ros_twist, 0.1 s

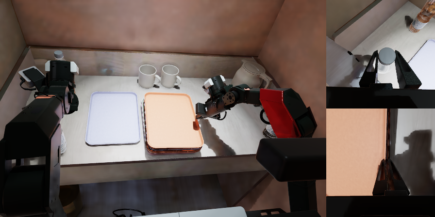R 438 -117 90, 37 26 -89, -1 -96 -28, 2. L 352 435 232, 53 58 -62, 72 -69 -3, 30. Camera -123 189 719, 68 -18 -71, -11 -98 14

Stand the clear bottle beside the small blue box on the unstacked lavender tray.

right_twist: {linear: {x: 0.000, y: 0.000, z: 0.000}, angular: {x: 0.00, y: 0.00, z: 0.00}}
right_gripper: {position: 0.000}
left_twist: {linear: {x: 0.004, y: 0.000, z: 0.001}, angular: {x: 0.00, y: 0.00, z: 0.00}}
left_gripper: {position: 0.019}
